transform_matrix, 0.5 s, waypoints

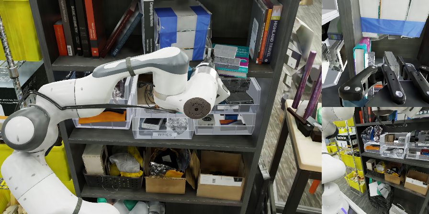R 575 -306 847, 99 -12 -1, 1 1 100, 22. Camera -408 -273 1285, 82 12 -56, 15 -99 0
matrix: 0.120 0.006 0.993 0.575 0.993 0.008 -0.120 -0.306 -0.008 1.000 -0.005 0.847; gripper: 0.022

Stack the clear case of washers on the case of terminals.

matrix: 0.144 -0.002 0.990 0.573 0.990 -0.006 -0.144 -0.320 0.007 1.000 0.001 0.845; gripper: 0.000
